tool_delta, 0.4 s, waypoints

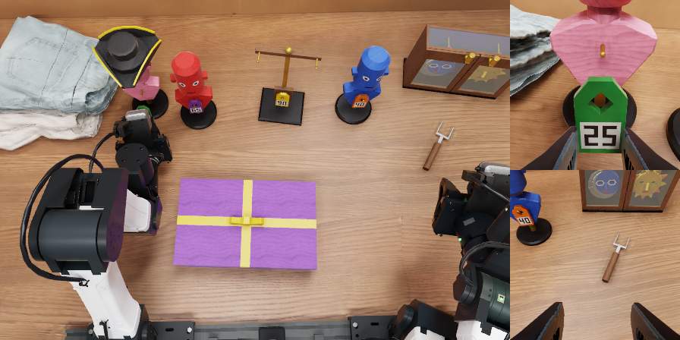R 343 695 212, 11 56 82, 99 0 -14, 41. L -233 838 400, -12 31 94, 99 -3 14, 27. Camera 899, 0 94 33, 100 0 0

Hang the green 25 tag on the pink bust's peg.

R500500500500500500501 L512500508499503503494
